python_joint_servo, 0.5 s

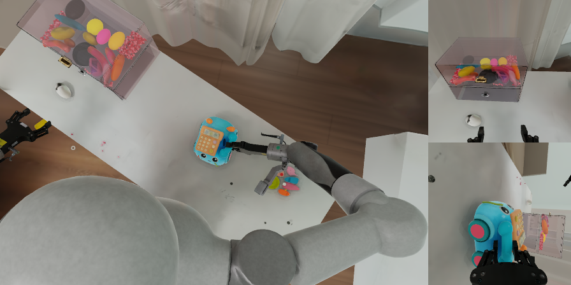R joints 63 64 -122 -85 -58 -30 -42, 271 -169 98, 5 90 -43, 14 42 90, 27. L joints 52 26 -56 -119 -25 25 -58, 265 427 256, 75 -32 -57, -40 -92 0, 69. Camera 167 -120 1123, 11 1 -99, 12 -99 0
right.servo_j([1.093, 1.124, -2.124, -1.487, -1.015, -0.521, -0.728])
right.gripper.move(0.027)
left.servo_j([0.910, 0.447, -0.978, -2.073, -0.434, 0.434, -1.007])
left.gripper.move(0.069)

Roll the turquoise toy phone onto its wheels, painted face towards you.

right.servo_j([1.030, 1.048, -2.126, -1.377, -1.072, -0.477, -0.841])
right.gripper.move(0.000)
